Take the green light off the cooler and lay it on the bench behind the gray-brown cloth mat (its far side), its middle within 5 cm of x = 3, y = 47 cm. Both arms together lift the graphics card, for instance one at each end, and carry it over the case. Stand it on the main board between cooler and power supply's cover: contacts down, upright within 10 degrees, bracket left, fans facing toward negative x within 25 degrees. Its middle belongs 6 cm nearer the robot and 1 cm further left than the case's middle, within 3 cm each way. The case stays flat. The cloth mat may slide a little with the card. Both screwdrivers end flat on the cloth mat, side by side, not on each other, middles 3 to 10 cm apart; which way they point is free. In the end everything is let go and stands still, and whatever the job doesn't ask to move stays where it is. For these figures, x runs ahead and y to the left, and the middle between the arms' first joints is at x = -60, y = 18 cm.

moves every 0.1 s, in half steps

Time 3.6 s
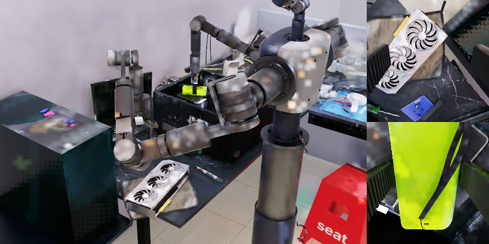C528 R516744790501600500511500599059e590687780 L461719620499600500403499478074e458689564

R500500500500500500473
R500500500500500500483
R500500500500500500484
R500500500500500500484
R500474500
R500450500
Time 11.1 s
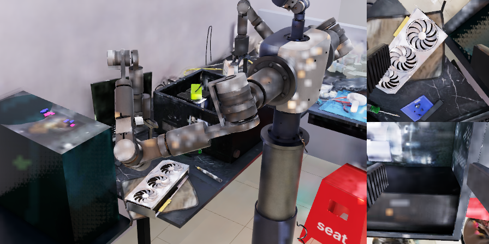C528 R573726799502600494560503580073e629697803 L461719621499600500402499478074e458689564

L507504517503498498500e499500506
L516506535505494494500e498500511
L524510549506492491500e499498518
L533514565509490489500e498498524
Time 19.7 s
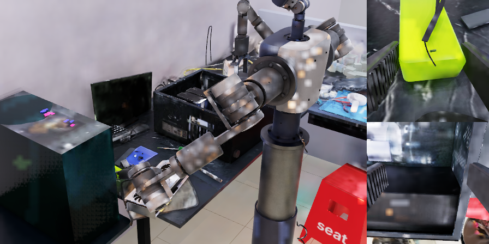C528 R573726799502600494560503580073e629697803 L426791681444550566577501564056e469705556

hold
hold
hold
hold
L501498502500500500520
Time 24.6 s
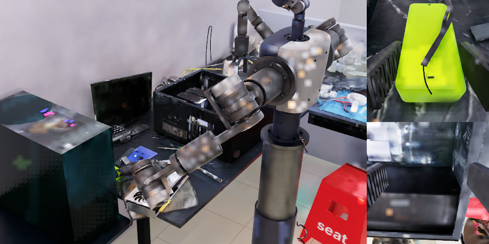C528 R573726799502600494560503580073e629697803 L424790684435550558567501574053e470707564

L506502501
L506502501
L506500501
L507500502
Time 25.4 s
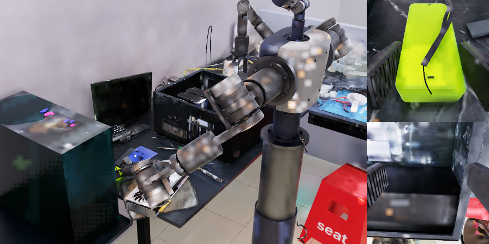C528 R573726799502600494560503580073e629697803 L426791684435550558567501574053e471708564

L503504500
L503504500
L503504500
L501504502
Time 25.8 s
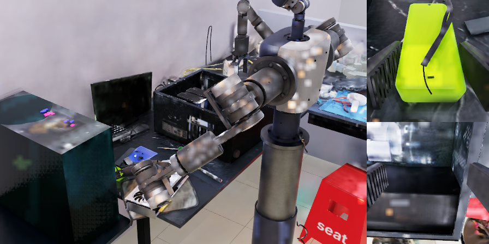C528 R573726799502600494560503580073e629697803 L426791684436550558567501574053e471708565

L501502502
hold
hold
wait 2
L500500500500500500523
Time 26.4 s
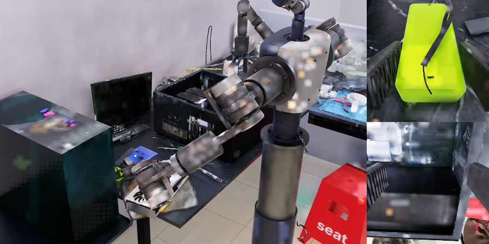C528 R573726799502600494560503580073e629697803 L426791684435550558567501574054e471709565

L500500500500500500523
L500498500500500500519
L500498500500500500506
L503458498
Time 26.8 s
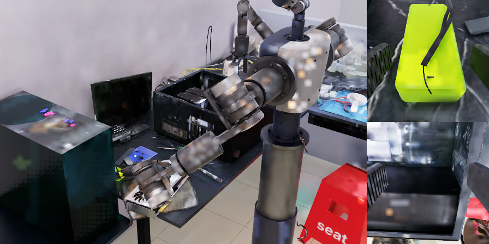C528 R573726799502600494560503580073e629697803 L427790684436550558567501574073e470708564

L505418496
L509398491
L514392482
L521394477
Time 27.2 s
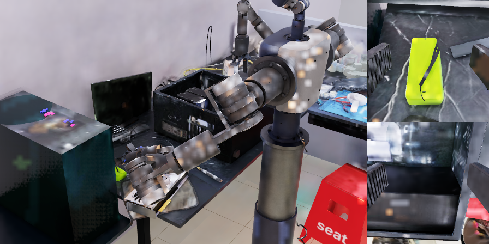C528 R573726799502600494560503580073e629697803 L431770682436550558567501574073e466701558

L524396475
L514440485
L502482496
hold
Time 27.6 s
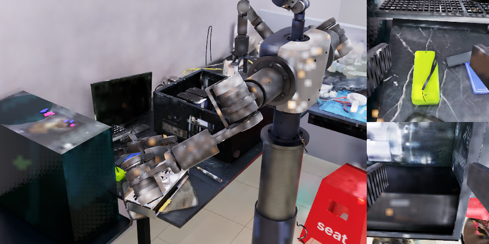C528 R573726799502600494560503580073e629697803 L433759680436550558567500574073e464697554

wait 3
L500500500e499498498
L500500503500504500500e500496493
L500498503500510500500e500492480
L499496498498514501500e500488470
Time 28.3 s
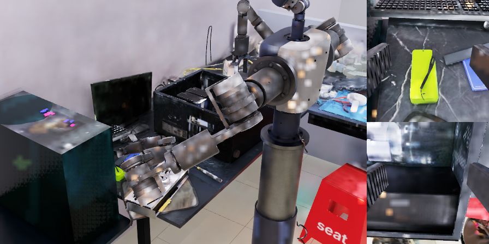C528 R573726799502600494560503580073e629697803 L434760680439550561571500570073e464696552

L500496497497518502500e500482463
L504494495497522502500e501478454
L506490491497526502500e503476446
L508488484498528504500e505472442
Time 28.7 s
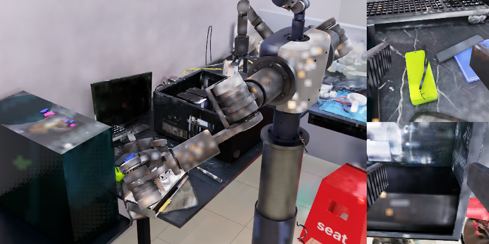C528 R573726799502600494560503580073e629697803 L436758680451551571583503556073e465691542

L512488479496530505500e508468440
L517488473495532506500e511466437
L524484465495534506500e514464435
L530486456494536509500e518460433
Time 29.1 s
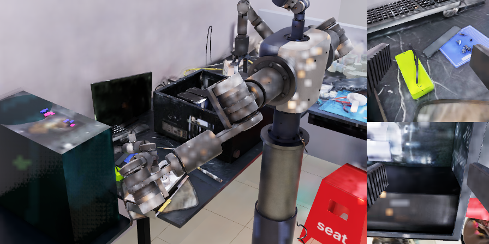C528 R573726799502600494560503580073e629697803 L442754675469551580595509531073e467684529

L533484451496536508500e519458434
L538486443493536508500e523458436
L542486435493536508500e526456437
L545484430495534506500e528456440
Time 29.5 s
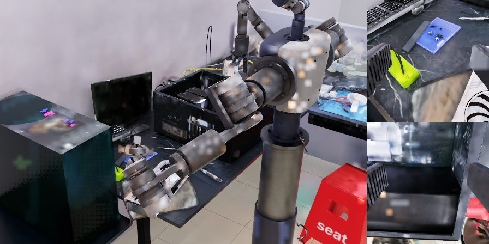C528 R573726799502600494560503580073e629697803 L453751664490553584599516502073e472676516

L546486427493534508500e529456444
L550486426494532505500e528456450
L545486425495530506500e529460454
L544488428494526505500e529464459
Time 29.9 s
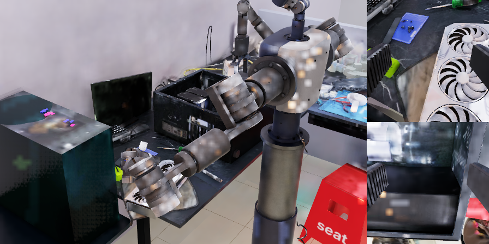C528 R573726799502600494560503580073e629697803 L465749648508557582596519477073e478668506

L540490433494524502500e527468466
L535490442495520504500e524474472
L527492453497516502500e521478477
L522494462497512500500e515484484
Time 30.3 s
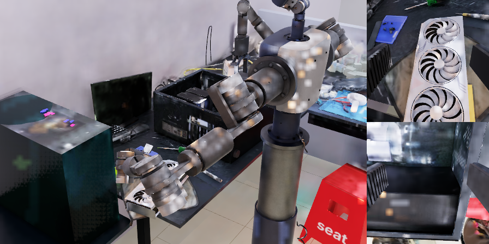C528 R573726799502600494560503580073e629697803 L472746639518559579591520464073e482663501

L511496477497506500500e510490490
L505498489e504496495
L502500496
hold
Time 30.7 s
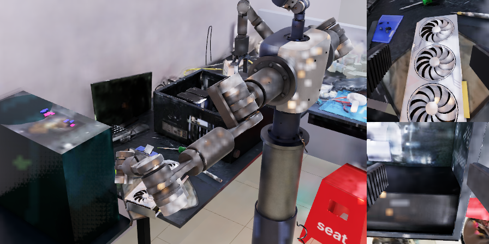C528 R573726799502600494560503580073e629697803 L473746636520559578590520462073e483662500

hold
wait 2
L487522489497500502500e497504502
L452576465489500505500e488514514
L420628437483500507500e477526527
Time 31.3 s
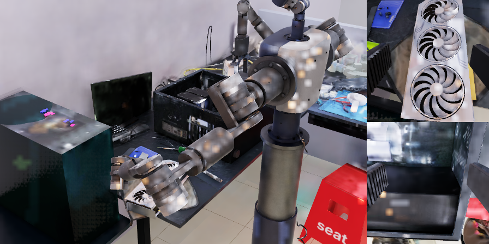C528 R573726799502600494560503580073e629697803 L465757629518564574590521461073e482663502

L408648418479502508500e474534532
L423634418479502508500e476532532
L451590444485502506500e484520522
L483536477494500502500e493508510
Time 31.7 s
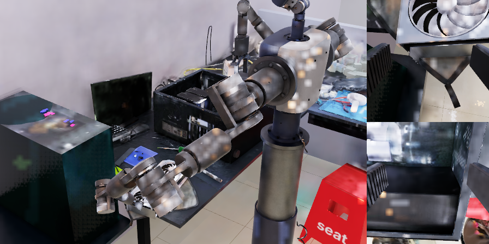C528 R573726799502600494560503580073e629697803 L452779616515574566588520457073e478668507

L498506497
hold
hold
hold
R482502486500490503500e489500495
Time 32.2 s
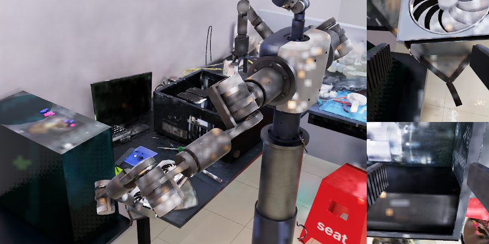C528 R573727799502600494559503580073e627697802 L451780615515574566588520457073e478669507

R435506448494468509500e461498484
R385504401489442515500e428494469
R351500351487422519500e399486453
R342492318488412521500e386474442
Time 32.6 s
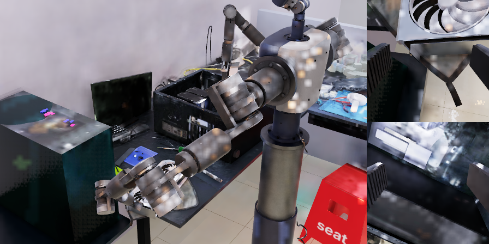C528 R548728776495599486514515598073e613695796 L451780615515574566588520457073e478669507

R357484305491412521500e387466437
R384482315494420522500e401464436
R419484349499436518500e424466447
R455490404500462510500e452476465
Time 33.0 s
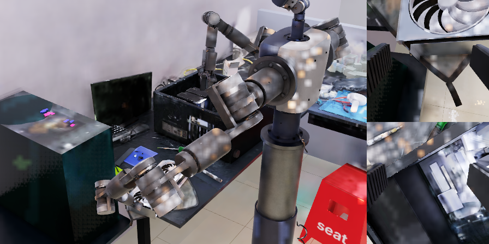C528 R526725742491597478460517590073e595689785 L451780615515574566588520457073e478669507

R484496462500486503500e479488485
R497498492
hold
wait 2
R494506492500498500500e498502497
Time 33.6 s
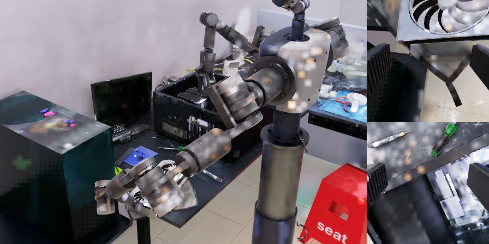C528 R524725738491597477456517588073e592688782 L451780615515574566588520457073e478669507

R477524472497490502500e492506486
R455548446492480506500e486512473
R442570424490474507500e479516461
R436590408490468507500e473518450
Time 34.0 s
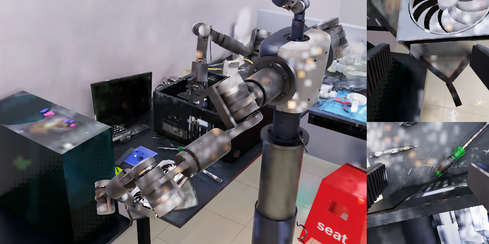C528 R513736726490595470441518579073e590690777 L451780615515574566588520457073e478669507

R432606401493466510500e473520443
R435618401495466514500e475520439
R443622408499466516500e477520438
R452620421502468516500e478516439
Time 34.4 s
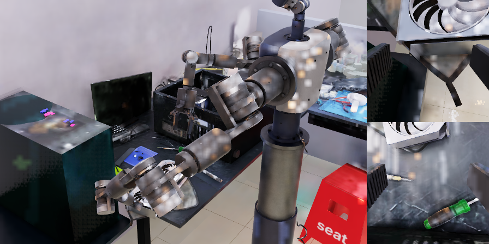C528 R498762708487593465420511560073e584694765 L451780615515574566588520457073e478669507

R463608436505470514500e481512444
R472592451507476512500e483510450
R478568464505482511500e490508463
R490540480505490506500e495504479
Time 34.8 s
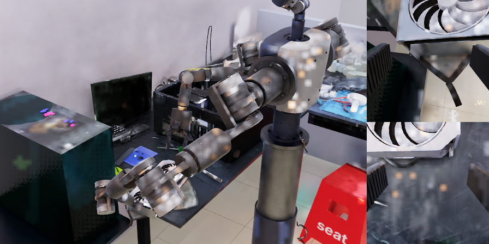C528 R492779699483593466411501546073e581695756 L451780615515574566588520457073e478669507

R499514491e500502493
R500504497
hold
hold
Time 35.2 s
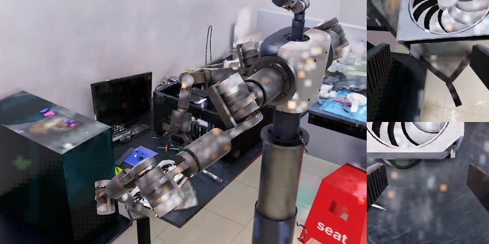C528 R492780698483593467411500545073e581696755 L451780615515574566588520457073e478669507

hold
hold
R500510500500500500460 L498510501500502500460
R500520503500500500460 L495520504500500500460
R500524503500500500460 L495524504499500498460
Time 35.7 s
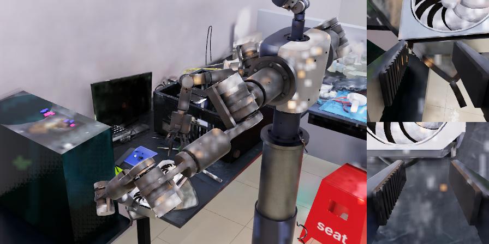C528 R491783699483593467411500545034e581696754 L450782616515574566588521457034e477670508

R498522501500500500460 L498522501499500498460
R500518500499500498476 L498520504500500500476
R500516500499500498493 L500518503500500500493
R498514501 L498516501
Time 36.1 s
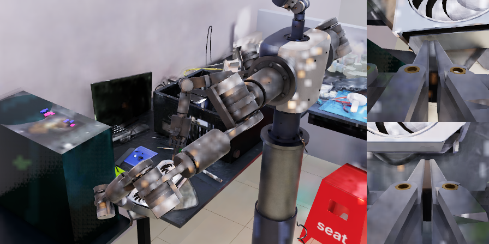C528 R491787699484593467410500544000e581697752 L450786616515574566588520457000e476672510

R498514501 L498514501
R498512501 L498514501
R500508500 L498510501
R499506496 L501508502
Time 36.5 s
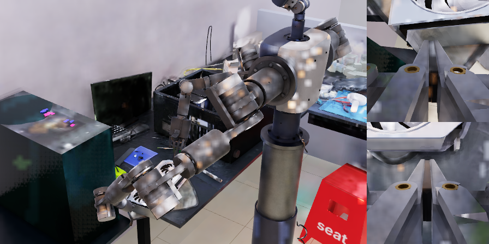C528 R491789699484593467410500545000e581698751 L450789617515574565588520457000e475674511

R498508494 L502508503
R498508497 L504508505
R498506497 L502506506
R499504496 L501506504
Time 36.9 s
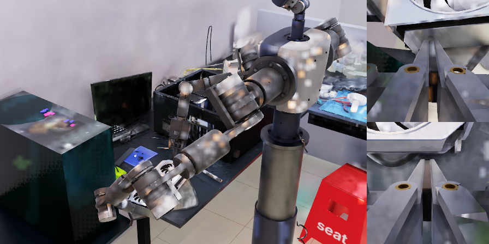C528 R491791698484593467410500545000e581698750 L450790617515574565588520457000e475675512

R499504496 L502506503
R498506497 L502506503
R498502497 L502502503
R499500496 L502500503
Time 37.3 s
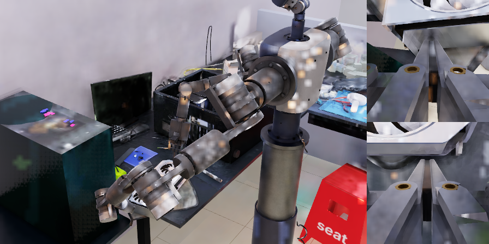C528 R490791698484593467410500545000e580698749 L450791618515574565588520457000e475675512

R498500494 L501500504
R496500495 L501500504
R496500495 L502500506
R498498497 L504500505
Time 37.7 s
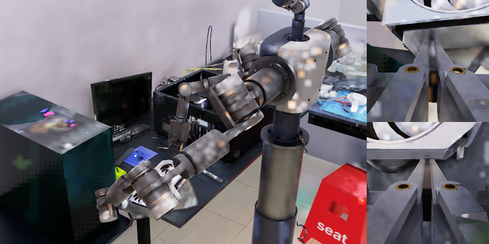C528 R490792696484593467410501545000e580697748 L450791618515574565588520457000e475675512

R499498496 L504500505
R498500494 L504500505
R496500495 L504500505
R498500497 L505500506
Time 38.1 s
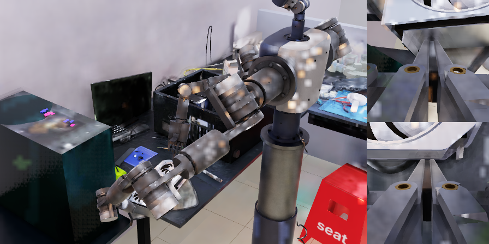C528 R490792697484593468411500545000e579697747 L450791619514574565588520457000e475676512

R498498494 L505498506
L504498505
L502500503
L504500502
L504500502
L502498503
L502498503
L502500503
L504500502
R499494496 L505496504
